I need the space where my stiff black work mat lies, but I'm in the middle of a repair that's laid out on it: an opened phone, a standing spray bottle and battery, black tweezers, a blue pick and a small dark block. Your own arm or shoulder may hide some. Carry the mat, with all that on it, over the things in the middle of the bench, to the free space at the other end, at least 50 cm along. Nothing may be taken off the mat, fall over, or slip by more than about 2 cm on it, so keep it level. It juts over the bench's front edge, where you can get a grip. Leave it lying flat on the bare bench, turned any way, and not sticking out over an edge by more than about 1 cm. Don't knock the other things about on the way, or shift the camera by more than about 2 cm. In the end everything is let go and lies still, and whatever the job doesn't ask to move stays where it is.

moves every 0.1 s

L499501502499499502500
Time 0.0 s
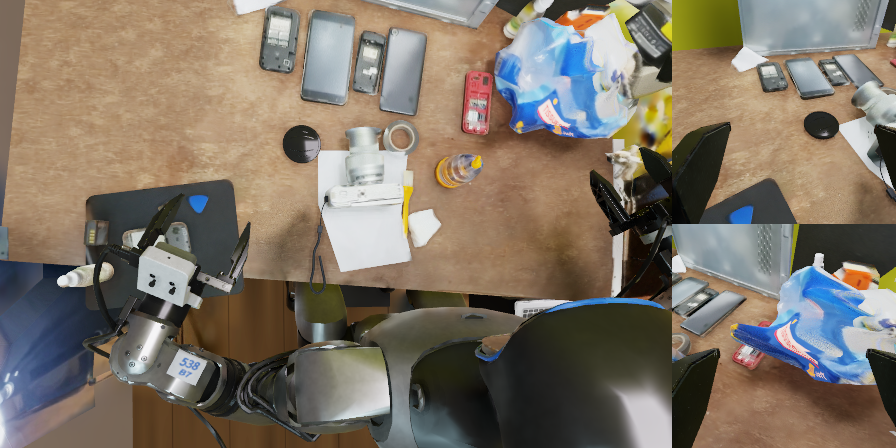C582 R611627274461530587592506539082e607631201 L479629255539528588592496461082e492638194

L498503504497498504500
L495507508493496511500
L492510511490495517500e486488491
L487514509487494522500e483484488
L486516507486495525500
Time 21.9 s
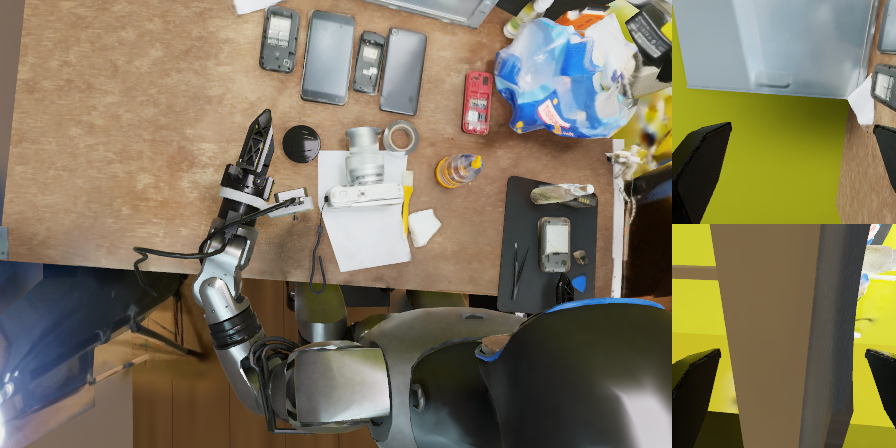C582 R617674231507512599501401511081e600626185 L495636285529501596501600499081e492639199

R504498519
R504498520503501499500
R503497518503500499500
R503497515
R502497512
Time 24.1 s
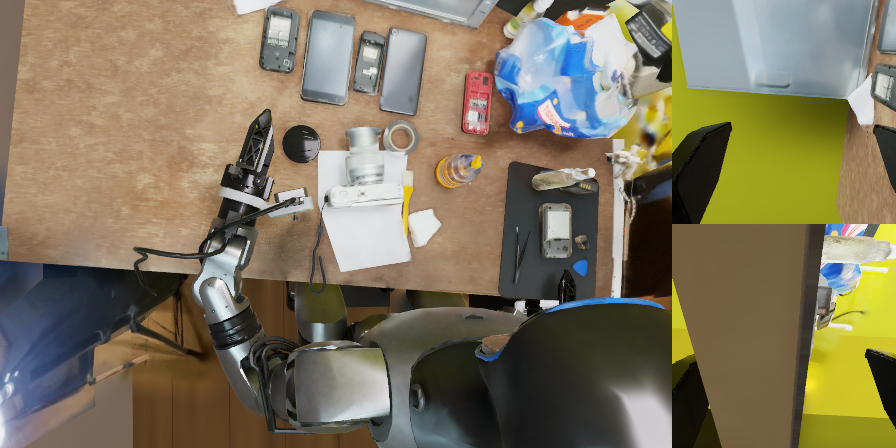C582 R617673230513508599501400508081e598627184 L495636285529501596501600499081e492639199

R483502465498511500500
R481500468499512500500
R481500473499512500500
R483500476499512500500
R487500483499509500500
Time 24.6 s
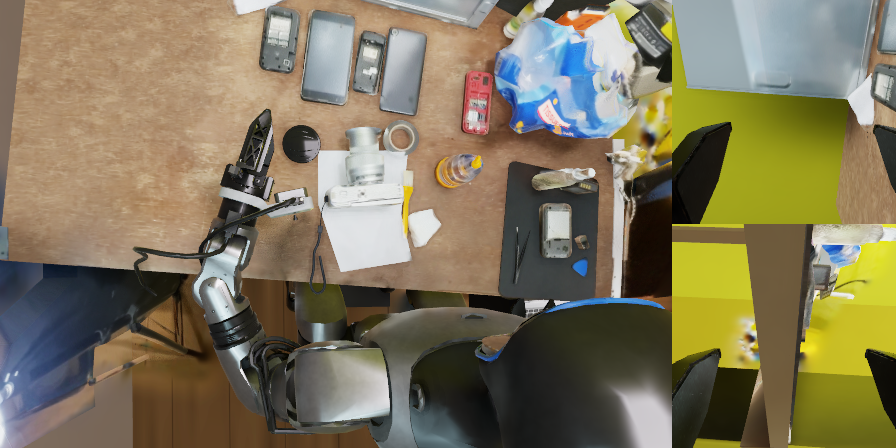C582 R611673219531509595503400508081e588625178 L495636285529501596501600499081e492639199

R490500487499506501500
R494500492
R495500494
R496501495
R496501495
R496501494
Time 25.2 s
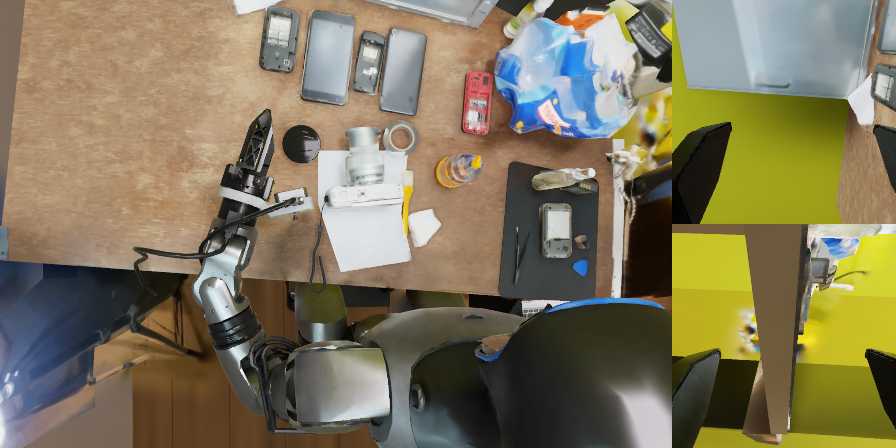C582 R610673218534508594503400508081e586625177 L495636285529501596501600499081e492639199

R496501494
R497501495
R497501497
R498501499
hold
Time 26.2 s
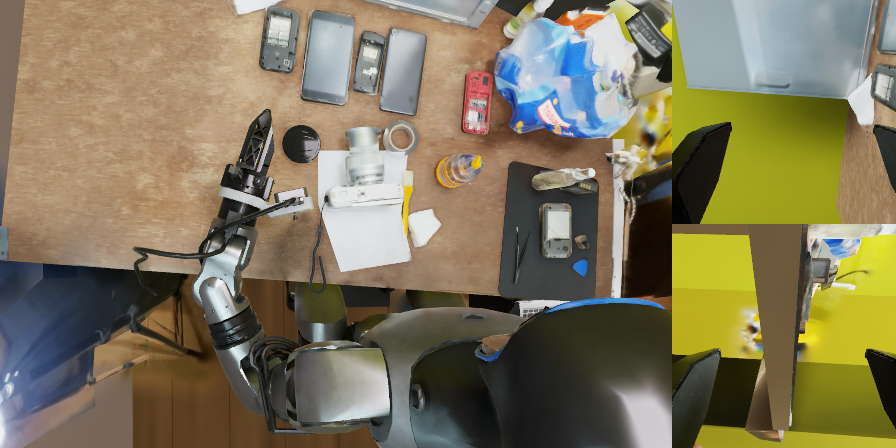C582 R609673217534509593504400509081e585624177 L495636285529501596501600499081e492639199

hold
hold
hold
hold
hold
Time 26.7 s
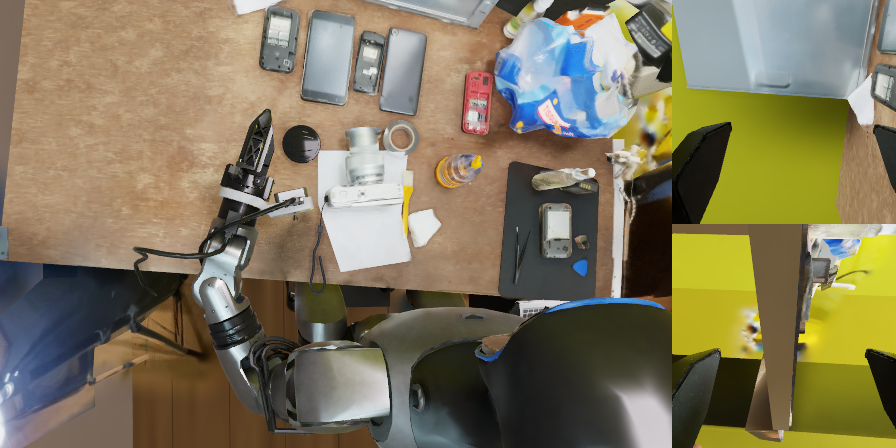C582 R609673217534509593504400509081e585624177 L495636285529501596501600499081e492639199

done
